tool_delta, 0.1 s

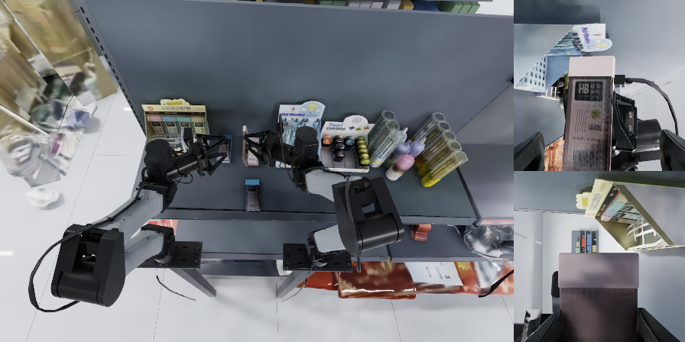R -5 658 479, -90 12 43, 15 99 3, 47. L -85 643 447, 84 8 54, 6 -100 6, 75. Camera 844, 2 87 50, 100 -3 0

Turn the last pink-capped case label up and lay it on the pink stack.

R509470496515502514490 L499520504490500506501
